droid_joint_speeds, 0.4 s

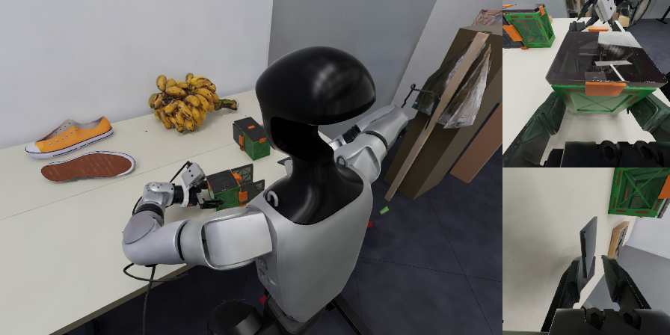R joints -64 -93 99 -40 29 48 -28, 271 -272 37, 77 -16 -61, 61 -5 79, 27. L joints -55 48 -60 31 -47 -14 -70, 283 39 44, -12 -90 -41, -99 13 1, 73. Camera -175 232 572, 62 -43 -66, -57 -83 0

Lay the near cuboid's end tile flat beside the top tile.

[0.25, -0.02, -0.04, -0.13, 0.00, 0.06, -0.24, 0.63, 0.00, 0.00, 0.00, 0.00, 0.00, 0.00, 0.00, 0.27]
